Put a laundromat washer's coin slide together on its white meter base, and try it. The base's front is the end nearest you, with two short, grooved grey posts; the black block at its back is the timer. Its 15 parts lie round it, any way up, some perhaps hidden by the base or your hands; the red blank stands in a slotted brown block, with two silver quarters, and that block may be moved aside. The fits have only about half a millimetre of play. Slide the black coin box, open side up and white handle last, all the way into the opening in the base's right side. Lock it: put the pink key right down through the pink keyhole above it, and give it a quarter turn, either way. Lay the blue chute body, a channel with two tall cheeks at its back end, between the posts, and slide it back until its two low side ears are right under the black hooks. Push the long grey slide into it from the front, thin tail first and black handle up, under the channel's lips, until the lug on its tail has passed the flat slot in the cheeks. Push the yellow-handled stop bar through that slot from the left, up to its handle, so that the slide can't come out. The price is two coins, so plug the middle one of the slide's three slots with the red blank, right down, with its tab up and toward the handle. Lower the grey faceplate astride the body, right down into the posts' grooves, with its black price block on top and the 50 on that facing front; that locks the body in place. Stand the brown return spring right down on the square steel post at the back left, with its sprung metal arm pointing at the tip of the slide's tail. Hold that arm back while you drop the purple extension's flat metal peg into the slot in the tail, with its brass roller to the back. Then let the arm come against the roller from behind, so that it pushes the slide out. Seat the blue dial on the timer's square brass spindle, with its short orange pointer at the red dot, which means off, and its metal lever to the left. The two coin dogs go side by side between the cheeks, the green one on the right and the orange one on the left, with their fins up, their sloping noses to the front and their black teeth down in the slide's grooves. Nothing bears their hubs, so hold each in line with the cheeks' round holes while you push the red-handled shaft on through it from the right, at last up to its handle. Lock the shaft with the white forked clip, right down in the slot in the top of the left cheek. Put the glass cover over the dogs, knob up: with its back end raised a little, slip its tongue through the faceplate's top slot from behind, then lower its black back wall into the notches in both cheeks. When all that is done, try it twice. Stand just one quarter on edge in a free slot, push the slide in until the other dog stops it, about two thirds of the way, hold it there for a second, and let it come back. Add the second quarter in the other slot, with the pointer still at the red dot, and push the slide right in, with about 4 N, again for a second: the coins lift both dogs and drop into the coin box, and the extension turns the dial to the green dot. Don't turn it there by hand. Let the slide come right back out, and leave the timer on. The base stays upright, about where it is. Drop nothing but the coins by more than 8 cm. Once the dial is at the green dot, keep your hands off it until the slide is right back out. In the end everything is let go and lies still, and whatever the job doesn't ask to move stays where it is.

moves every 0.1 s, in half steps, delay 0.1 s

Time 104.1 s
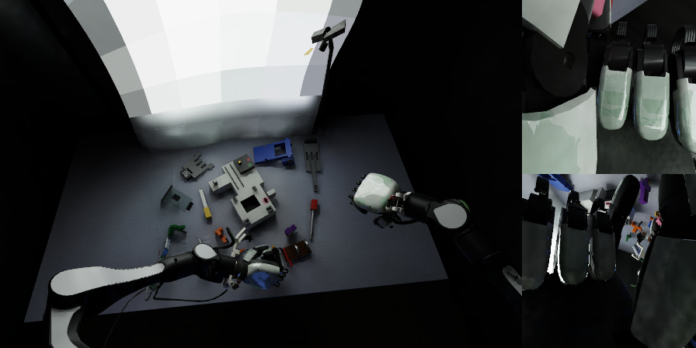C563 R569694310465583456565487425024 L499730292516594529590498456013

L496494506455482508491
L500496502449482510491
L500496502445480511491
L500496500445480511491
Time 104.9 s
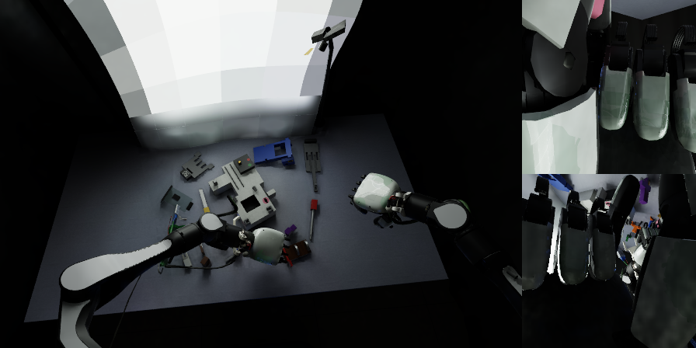C563 R569694310465583456565487425024 L496729291503590456599492491013

L498502502441480511491
L498504504443480511491
L502502502467488505491
L506502502492498499491
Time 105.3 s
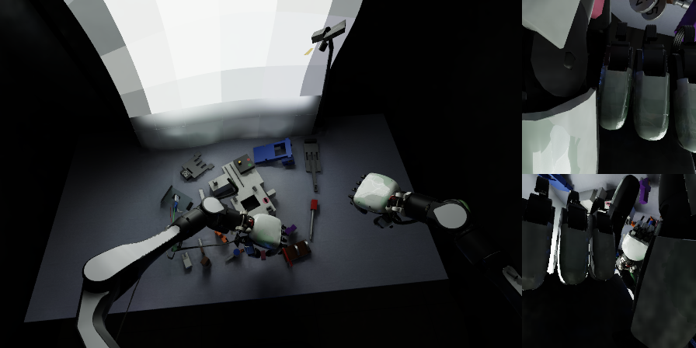C563 R569694310465583456565487425024 L494730291506567426600501508013

L506498497
L504498496
hold
hold
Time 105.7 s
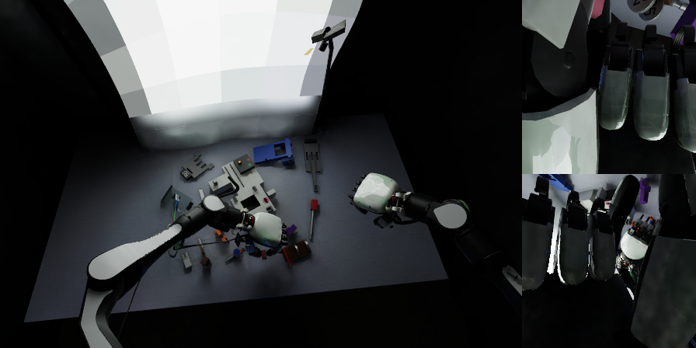C563 R569694310465583456565487425024 L495730291506565424600501508013

L500506498
L498514496502502502491
L497520494
L497522492502504504491
L497526490501504506491
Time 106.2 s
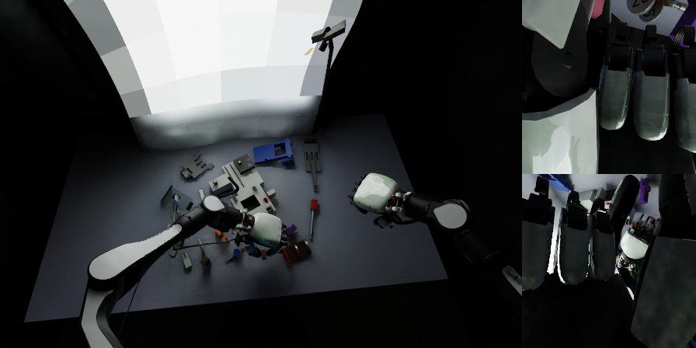C563 R569694310465583456565487425024 L495731292506566425600500508013

L499528488500504506492
L501524488
L503528486
L503532484500504504492
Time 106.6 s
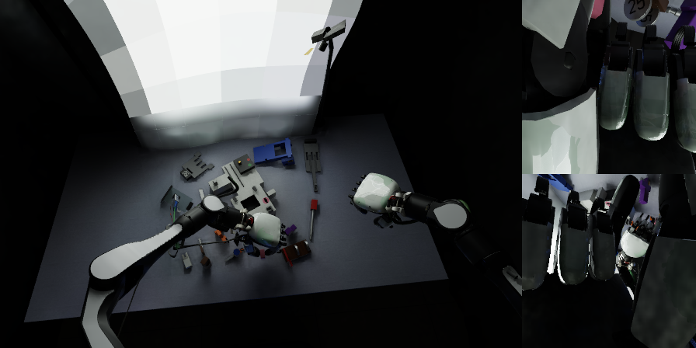C563 R569694310465583456565487425024 L494732292505566425600501507013

L505532482500506504492
L506530480498504504492
L506528480498504504492
L500500500500500500492
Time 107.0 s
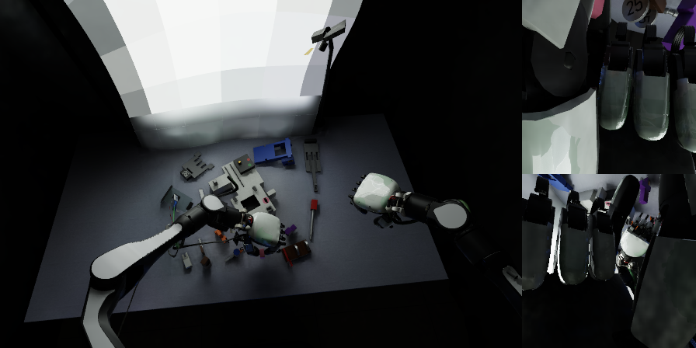C563 R569694310465583456565487425024 L493733293504567426600501507013

L500500500
L504494502
hold
hold
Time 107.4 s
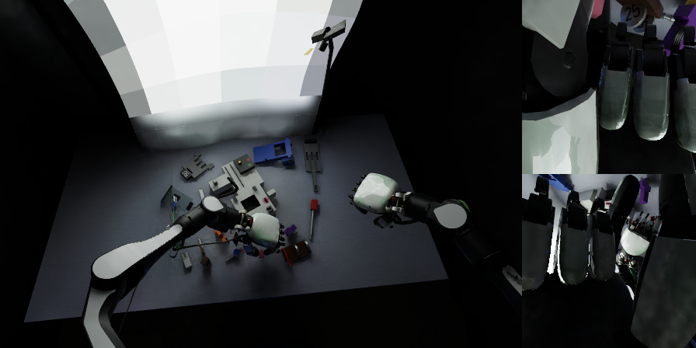C563 R569694310465583456565487425024 L493734293505567426600502508013

hold
L502490500
L500482502
L499464510502498500492
L499450516
L499430532504492502492
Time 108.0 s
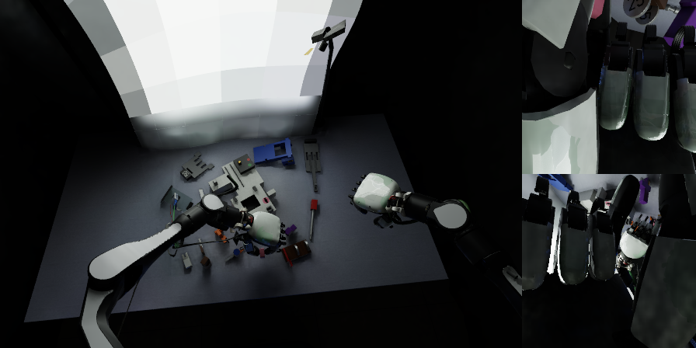C563 R569694310465583456565487425024 L494728293505567426600501508013

L500418544504488502492
L505412565508484501492
L508414579508478501492
L507438581508478503492
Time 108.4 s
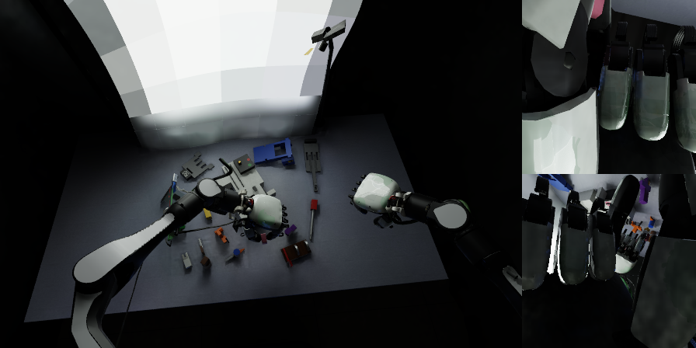C563 R569694310465583456565487425024 L495713302510567427599502516013

L505462581508478503492
L506478571504480502492
L508500567504480502492
L510520569504480502492
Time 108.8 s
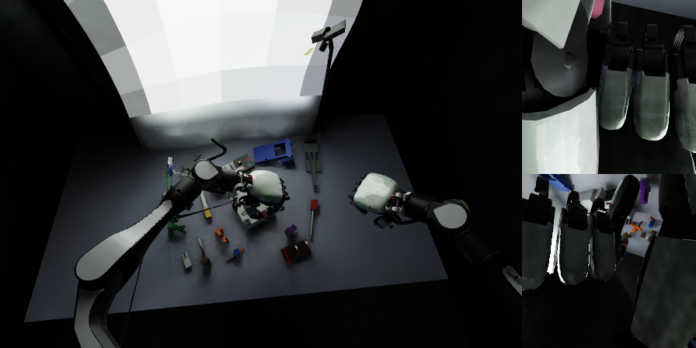C563 R569694310465583456565487425024 L496706316520570431595503531013

L509528565504480504492
L507540555502484504492
L508544545502488502492
L509542535500490500492
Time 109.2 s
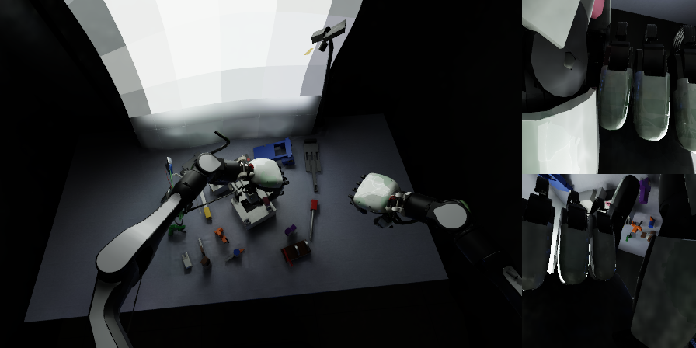C563 R569694310465583456565487425024 L497712328526572436591504542013

L508534529500490500492
L507518517500494500492
L505516510
L503518510500498500492
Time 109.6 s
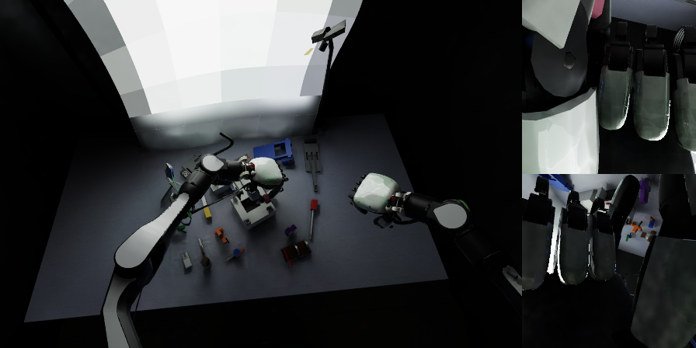C563 R569694310465583456565487425024 L498718333529573438589504546013

L501520508
L501518506500498500492
L501514506
L501514506
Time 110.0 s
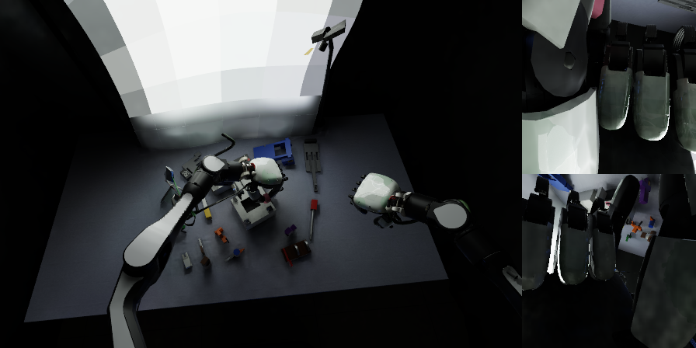C563 R569694310465583456565487425024 L498721335530573438588504547013

L501514506500498500492
L502514504
L502508502
hold
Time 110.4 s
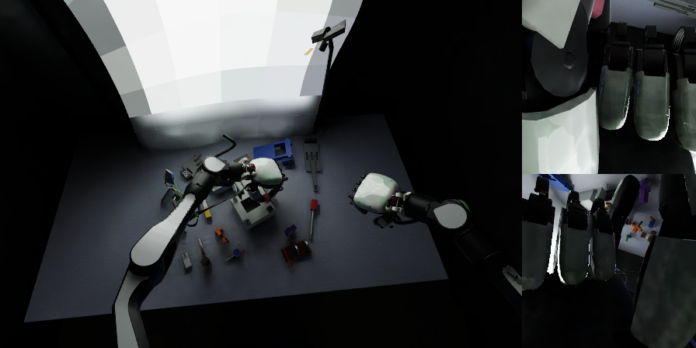C563 R569694310465583456565487425024 L498724335530573439588504548013

hold
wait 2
L496500502502498500492
L494502503
L496500504
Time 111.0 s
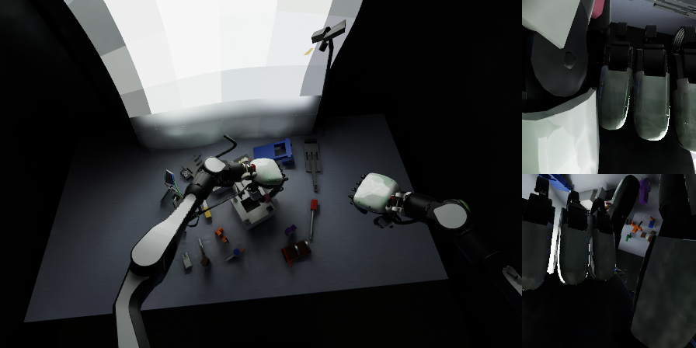C563 R569694310465583456565487425024 L498724335531573439588503548013

L496502504
hold
hold
hold
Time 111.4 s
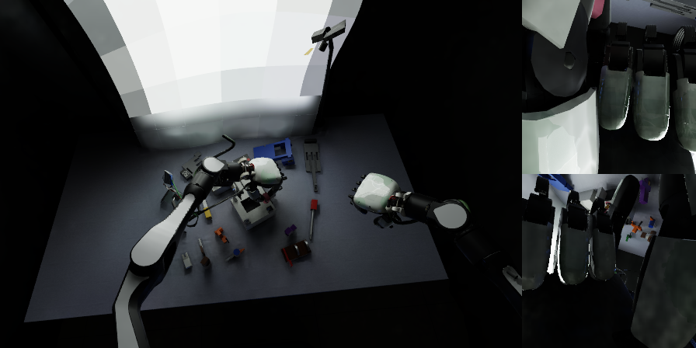C563 R569694310465583456565487425024 L497724336531573440587503549013

hold
L502500498502500500492
L502502498
hold
L500502502
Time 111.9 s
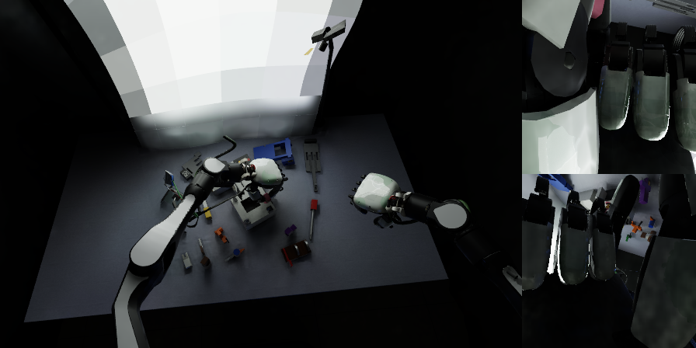C563 R569694310465583456565487425024 L498724335531574440588503548013

L502504502
L504506500
L502508498
L502510500
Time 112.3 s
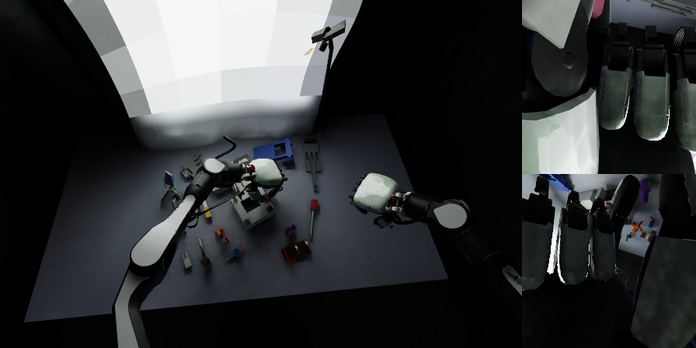C563 R569694310465583456565487425024 L498725336531574440587503548013

L502510500
L500512500
L502512500
L502510500
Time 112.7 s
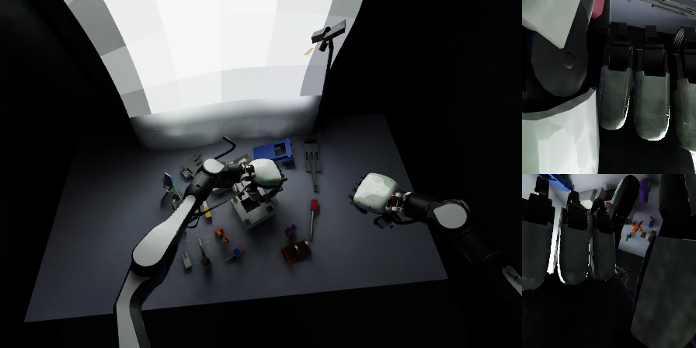C563 R569694310465583456565487425024 L498725336532573439587502549013

L502510500
L502512500
L502512500
L500510500
L502504496
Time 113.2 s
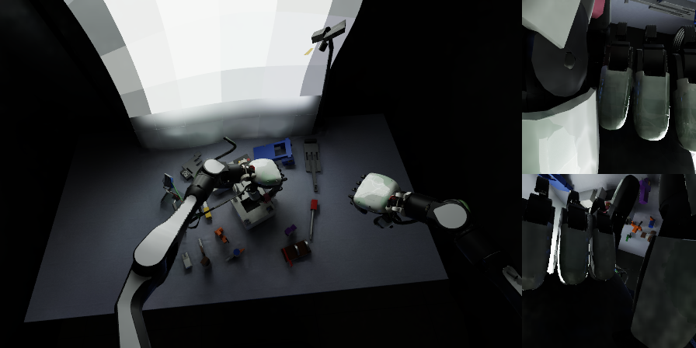C563 R569694310465583456565487425024 L498727336531574441587503549012

L500494498
L502494498
L500494498
L500496498
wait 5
L500502498
L500506498
L500510500
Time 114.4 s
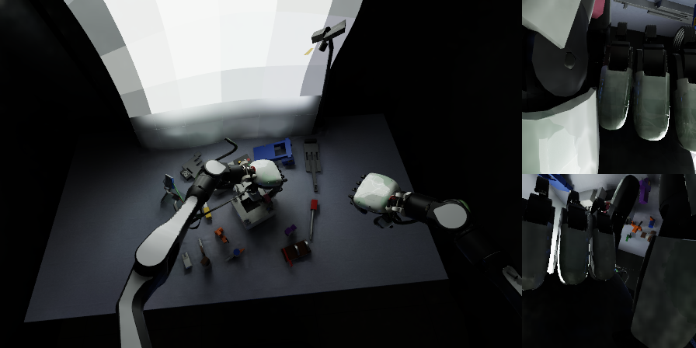C563 R569694310465583456565487425024 L498727336531575441587503549012

L500512500
L498518502500500498492
L498518502
L500514500
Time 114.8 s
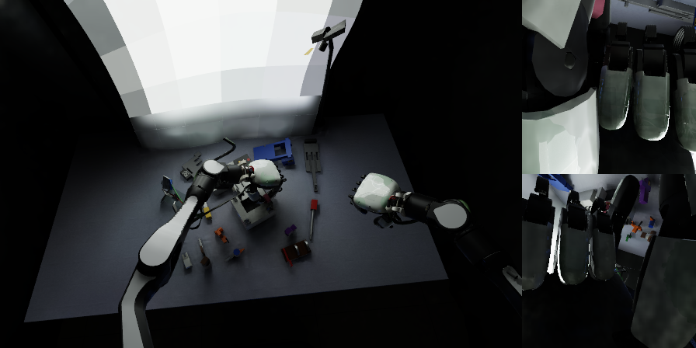C563 R569694310465583456565487425024 L498728336533573440587501549012

L498510502
L498510502
L498512502
L500510502
L500510500
L500510500
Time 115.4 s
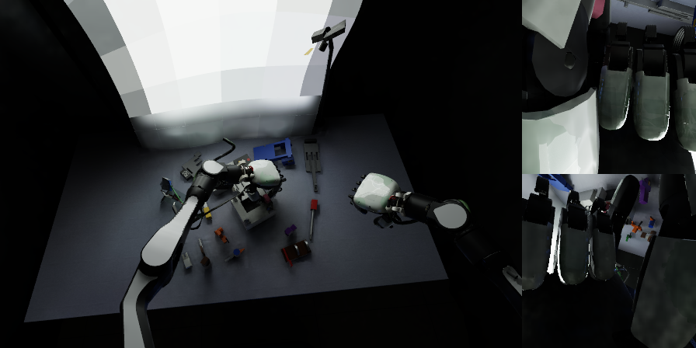C563 R569694310465583456565487425024 L497728337533573440587501549012

L500508500
L500508498
L500508498
L500506498
L500506498
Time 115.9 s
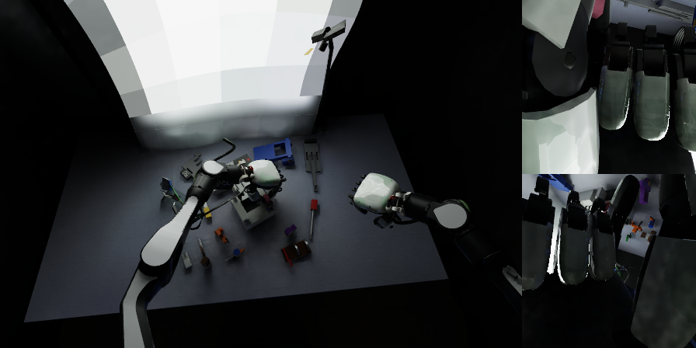C563 R569694310465583456565487425024 L498728337533573440587501549012

L500506498
L500506498
L498506498
L500506498
L500506498
L500506500
L498496500502500502492
L498486502504500502492
L498494500
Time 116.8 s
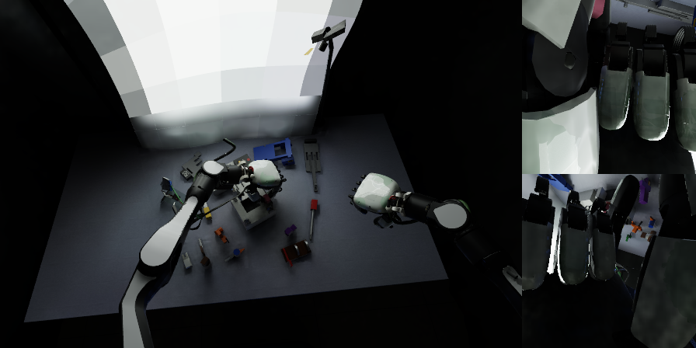C563 R569694310465583456565487425024 L498728336532574441587502549012

L498500500
L496498500
L492498497
L494500498
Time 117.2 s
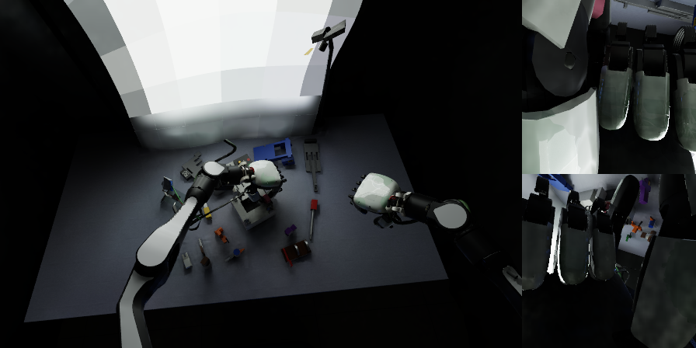C563 R569694310465583456565487425024 L498728336532575442587501549012

L494500496
L498500496
L500500496
L502502498
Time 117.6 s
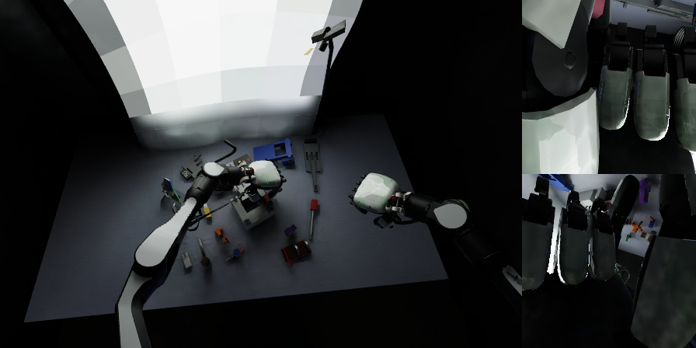C563 R569694310465583456565487425024 L498728336532575442587501549012

hold
L502500500
L502500502
L500502502
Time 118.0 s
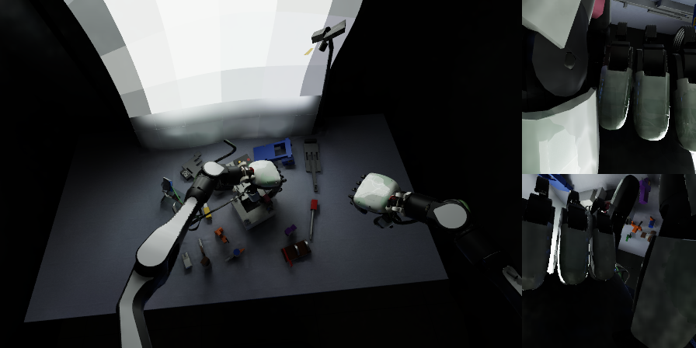C563 R569694310465583456565487425024 L498728336532574441587501549012

hold
L498504500
L496506498
L496506500
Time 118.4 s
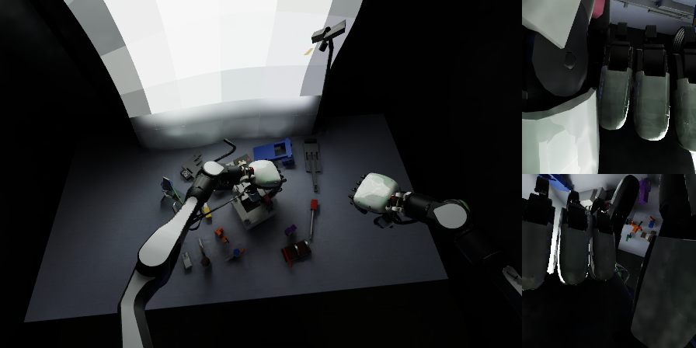C563 R569694310465583456565487425024 L498728336532574441587501549012

L496506500
L496504500
L496504500
L496504500
L496504500
L496504500
L496504500
L496504500
L498504500
L498504500
L496504500
L496504500
L498504500
L496504500
L498496500502500502492
L500488502506500504492
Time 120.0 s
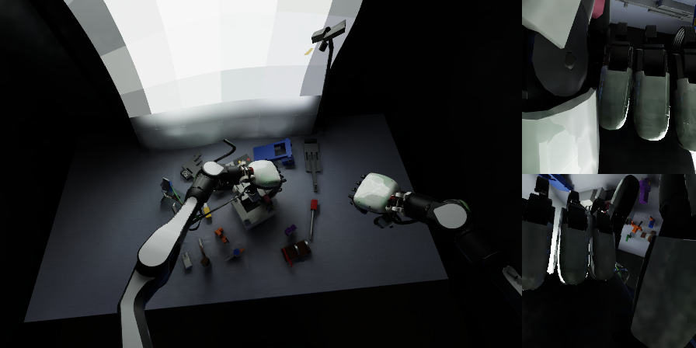C563 R569694310465583456565487425024 L498728336533574441587500549012

L502494500
L502500500
L500500500
L498500498
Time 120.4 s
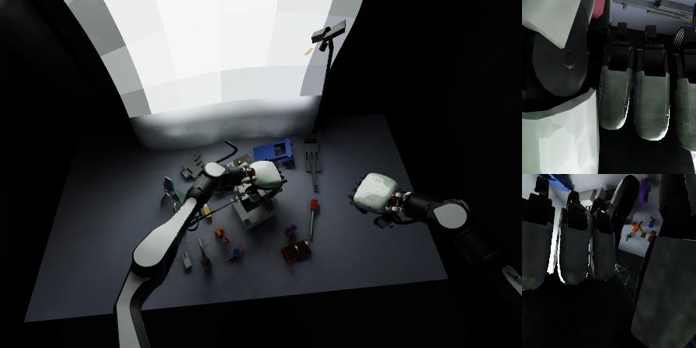C563 R569694310465583456565487425024 L498728336531576443587502549012

L498500496
L496500496
L494502498
L490502499
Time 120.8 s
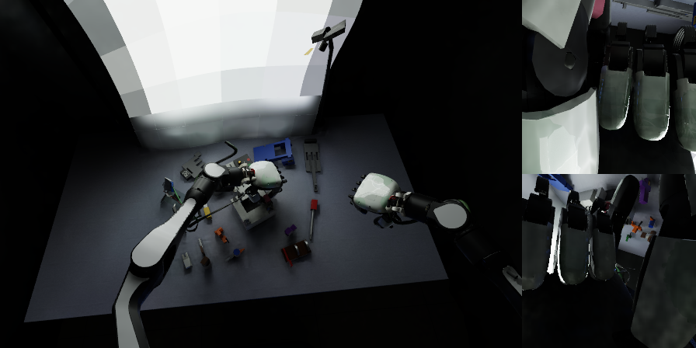C563 R569694310465583456565487425024 L498728336531576443587501549012

L494502500
L500502498
L500502500
L502500502
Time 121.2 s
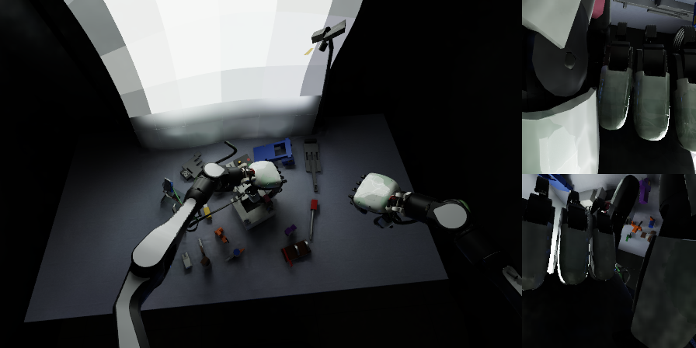C563 R569694310465583456565487425024 L498728336532576443587501549012

L502500502
L504502502
L500504500
L498504498
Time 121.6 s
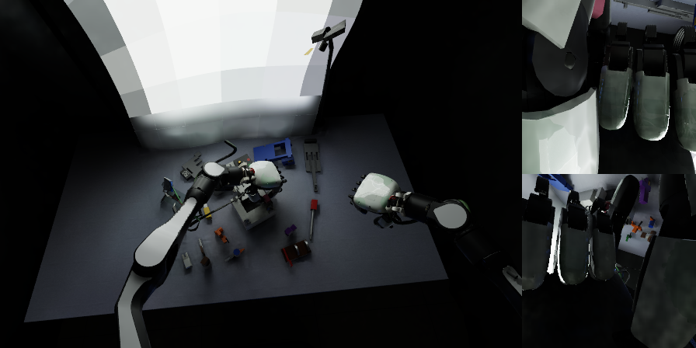C563 R569694310465583456565487425024 L498728336531575442587501549012

L496504500
L496504500
L496504500
L496504500
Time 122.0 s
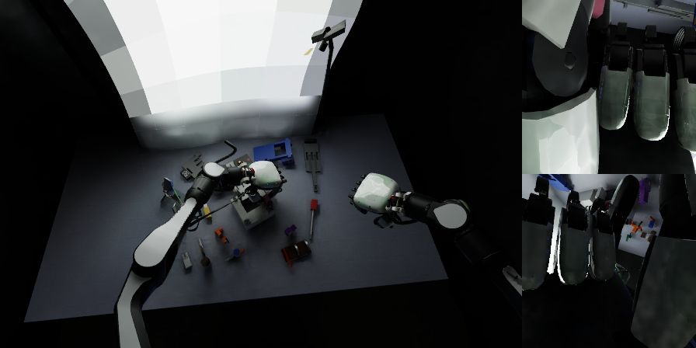C563 R569694310465583456565487425024 L498728336532576443587501549012

L496504500
L496504500
L496504500
L496504500
L496504500
L496504500
L496504500
L496504500
L496504500
L496504500
L496504500
L498496502
L500490502
L500496502
L498502502
L496502500
L494500498
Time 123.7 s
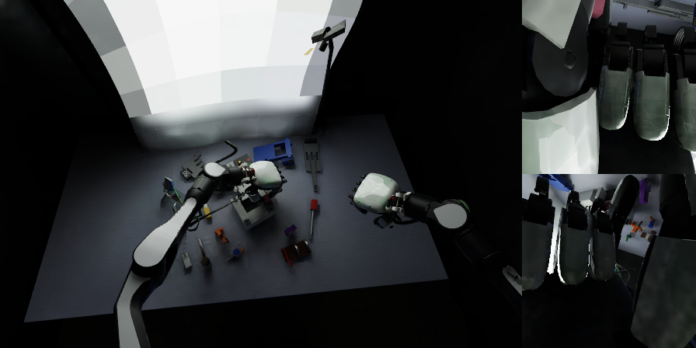C563 R569694310465583456565487425024 L498728336531576443587501549012

L494502498
L494502496
L500502494
L504504494
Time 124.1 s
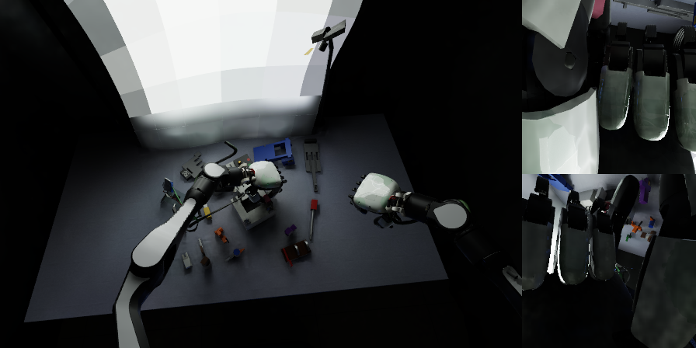C563 R569694310465583456565487425024 L498728336531576444587501549012

L504502496
L504502500
L504500502
L504500504
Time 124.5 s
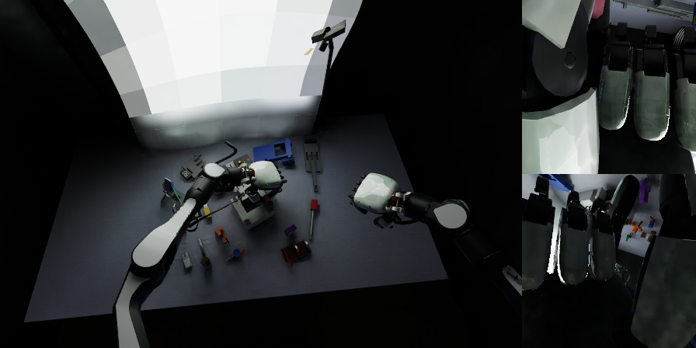C563 R569694310465583456565487425024 L498728336531576443587501549012

L504502504
L502504504
L498504500
L498506496
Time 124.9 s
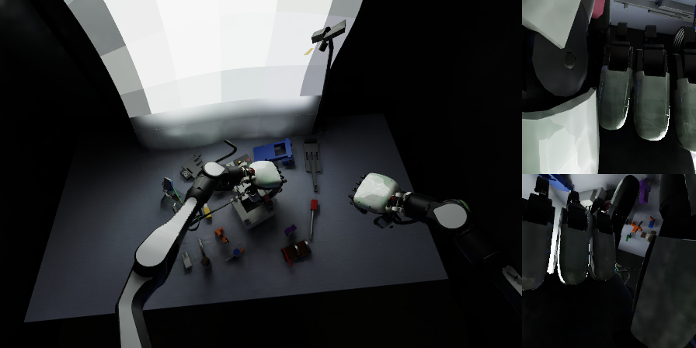C563 R569694310465583456565487425024 L498728336531575442587501548012

L496506498
L496506500
L496506500
L496506500
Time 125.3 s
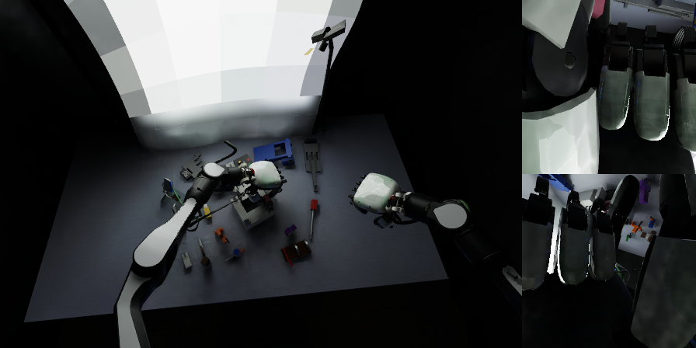C563 R569694310465583456565487425024 L498728336532576443587500549012

L498506498
L498506498
L498506498
L498506500
L498506500
L498506498
L498506498
L496506500
L496506500
L498506498
L498506498
L496506500
L498498502
L500490502500498500492
L502496502
L504502502498500500492
L502502500
L502502496
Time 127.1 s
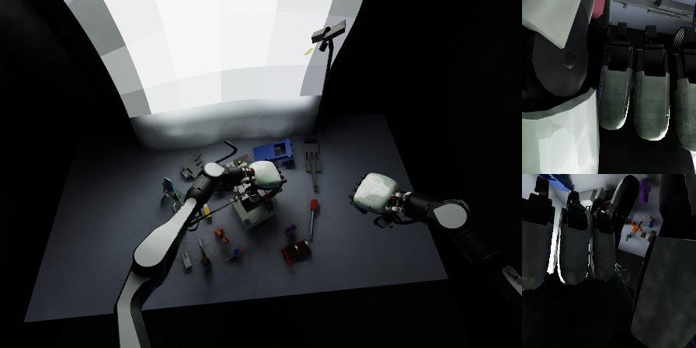C563 R569694310465583456565487425024 L498728336531576442587501549012

L498504496
L497504494
L492504495
L490504499
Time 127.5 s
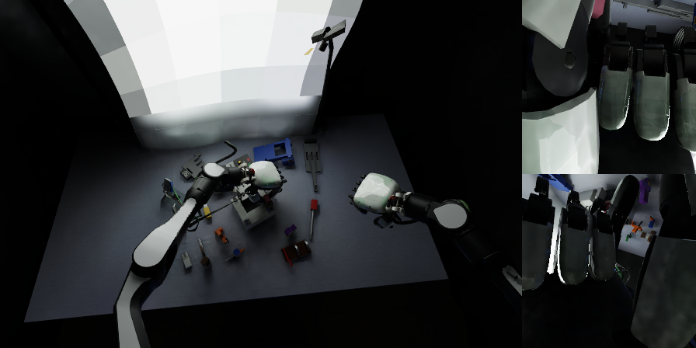C563 R569694310465583456565487425024 L498728336532576443587501549012

L494504500
L500504498
L502502502
L502500504500500500492
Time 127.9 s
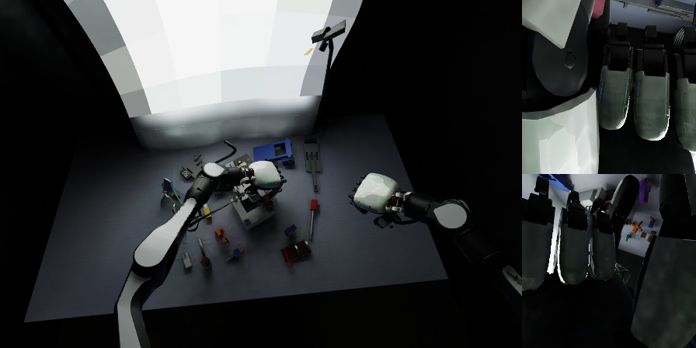C563 R569694310465583456565487425024 L498728336532575442587500549012

L504500504
L505500506
L502504502
L498506498
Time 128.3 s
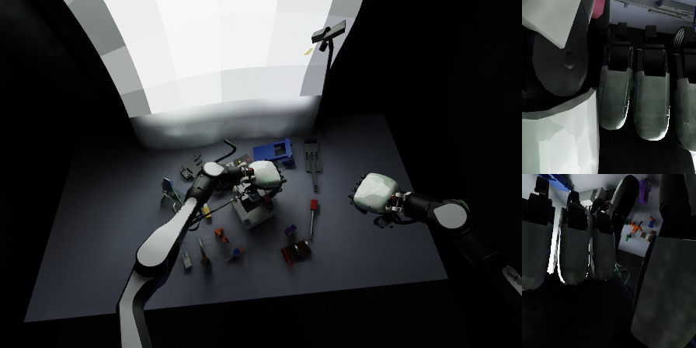C563 R569694310465583456565487425024 L498728336532575442587500549012

L496506498
L496506500
L496506500
L498506500
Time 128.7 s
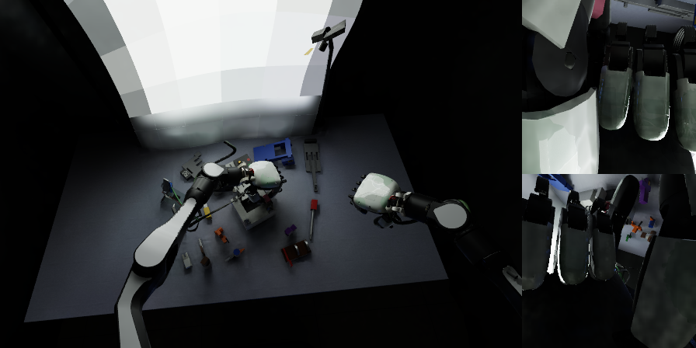C563 R569694310465583456565487425024 L498728336532575443587500549012

L496506500
L496506500
L496506500
L496506500
L496506500
L496506500
L496506500
L498506500
L496506500
L496506500
L496506500
L498506500
L498498500
L500490502
L498496502
L498504504
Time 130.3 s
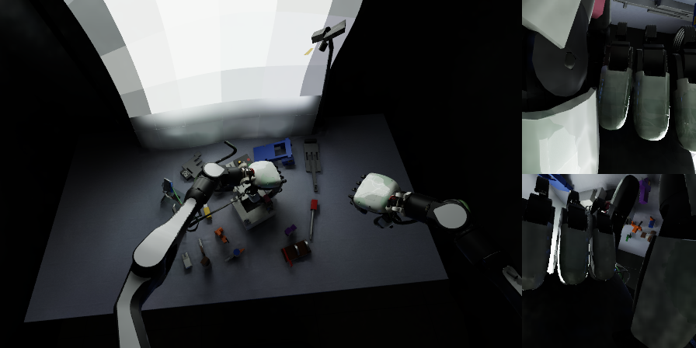C563 R569694310465583456565487425024 L498728336532576443587501549012

L494502501
L494502498
L494502496
L495504494
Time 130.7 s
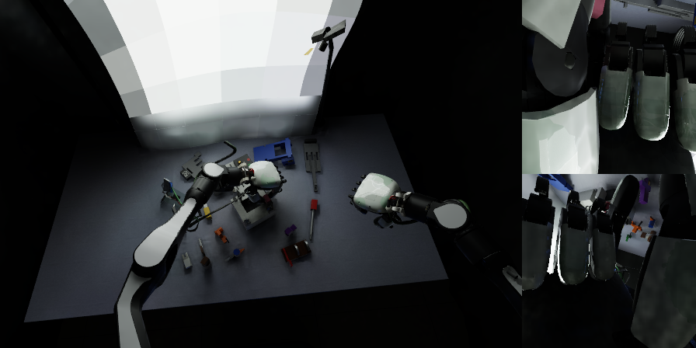C563 R569694310465583456565487425024 L498728336532576443587500549012

L500504494
L505506492496502500492
L506504497
L506502502
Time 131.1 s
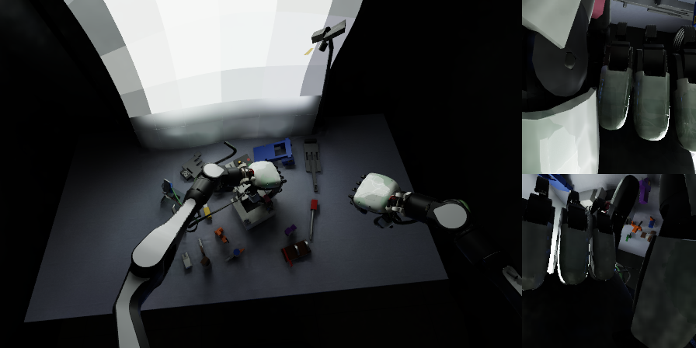C563 R569694310465583456565487425024 L498728336532575443587500549012

L506500504
L505500506502500500492
L503500506
L503502506
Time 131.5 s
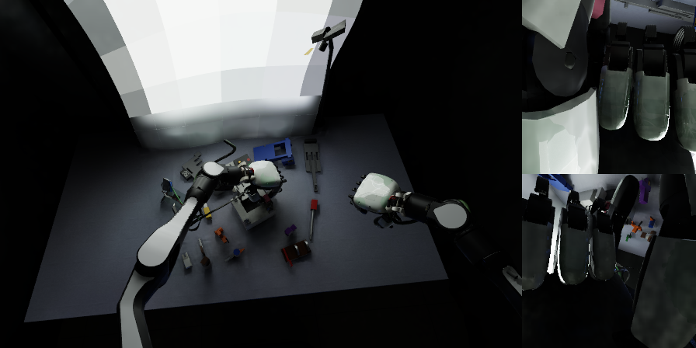C563 R569694310465583456565487425025 L498728336532574441587500548012

L500504502
L498506498500498502492
L496506498
L496506500
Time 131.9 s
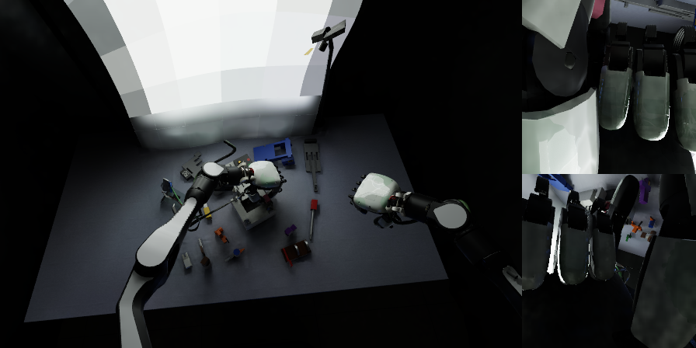C563 R569694310465583456565487425025 L498728336532575442587500549012

L498506500
L496506500
L498506500
L498506500
L498506498
L498506498
L496506500
L496506500
L496506500
L496506500
L496506500
L496506500
L496506500
L496506500
L498498502500500500492
L500490502498500498492
L504494502
L508500503
L504502498
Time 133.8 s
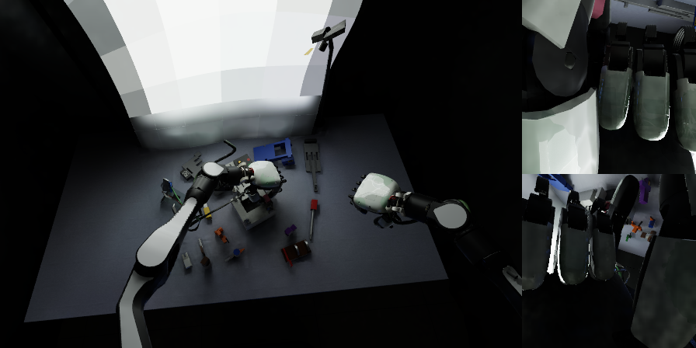C563 R569694310465583456565487425025 L498728336532574441587500549012

L502504494
L499504494
L497504494
L492504495
